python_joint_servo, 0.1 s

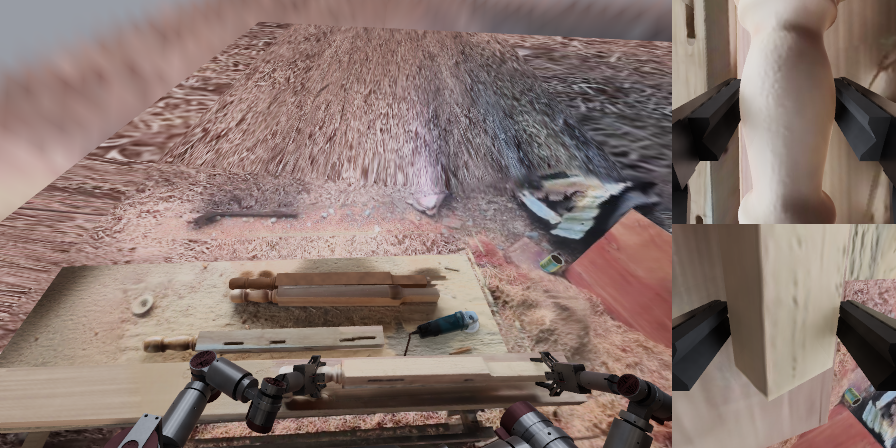R joints 61 -51 -14 -89 63 100 -123, 288 -734 92, 40 6 -92, 92 -2 40, 67. L joints 26 86 -10 -115 -39 94 -22, 307 50 112, 33 -35 -88, -93 2 -36, 55. Camera -42 32 1254, 69 -4 -72, -5 -100 1
right.servo_j([1.063, -0.884, -0.249, -1.551, 1.095, 1.738, -2.139])
right.gripper.move(0.067)
left.servo_j([0.449, 1.494, -0.166, -2.014, -0.684, 1.642, -0.380])
left.gripper.move(0.055)

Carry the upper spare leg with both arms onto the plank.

right.servo_j([1.064, -0.884, -0.250, -1.551, 1.095, 1.739, -2.139])
right.gripper.move(0.083)
left.servo_j([0.450, 1.494, -0.168, -2.013, -0.683, 1.642, -0.378])
left.gripper.move(0.083)
